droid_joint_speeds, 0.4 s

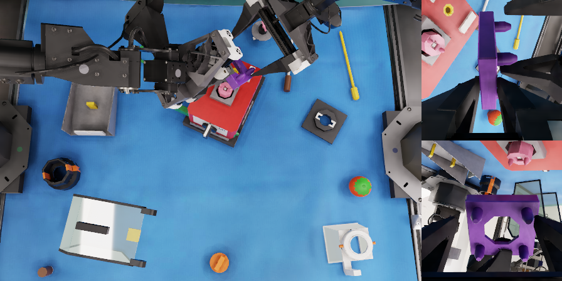R joints -37 -1 26 57 52 69, 138 -63 193, -29 68 -67, -79 -57 -24, 67. L joints 3 5 12 22 33 -124, 97 -25 211, 33 -60 -73, 31 -66 68, 13. Camera -153 3 790, 22 -1 -97, 1 -100 1

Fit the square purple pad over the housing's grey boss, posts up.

[-0.01, 0.01, -0.01, 0.01, 0.02, -0.01, 0.80, 0.01, 0.00, 0.00, 0.00, 0.00, 0.00, 1.00]
